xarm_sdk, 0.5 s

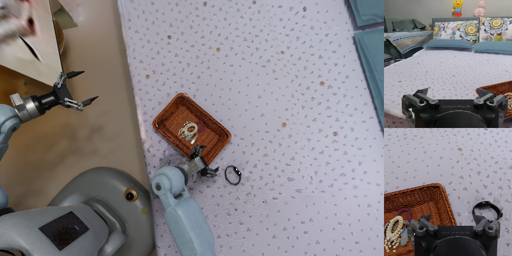R 531 -163 104, 55 -18 -81, -26 -97 4, 90. L 419 325 248, 92 -27 -29, -29 -96 0, 104. Camera 453 -126 1166, 10 9 -99, 68 -73 0
right.set_servo_cartesian([530.7, -163.3, 103.9, 177.4, -35.6, -13.3])
right.set_gripper_position(740)
left.set_servo_cartesian([418.9, 324.7, 247.9, -179.0, -73.1, -17.6])
left.set_gripper_position(850)

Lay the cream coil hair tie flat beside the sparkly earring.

right.set_servo_cartesian([538.7, -89.2, 100.1, 175.4, -27.4, -10.3])
right.set_gripper_position(750)
